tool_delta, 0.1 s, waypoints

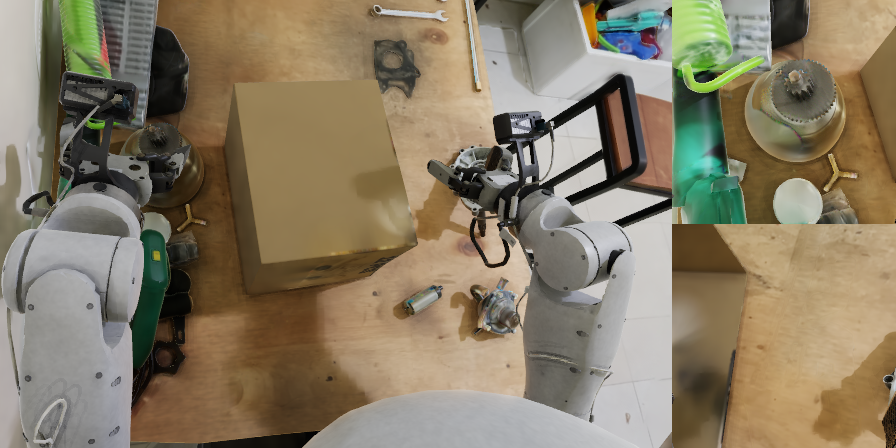R 386 640 350, -33 57 75, 94 15 30, 114. L -83 626 306, 4 55 84, 100 -2 -3, 121. Camera 848, 27 91 32, 96 -28 0

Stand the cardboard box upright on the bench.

R502494501514495512488
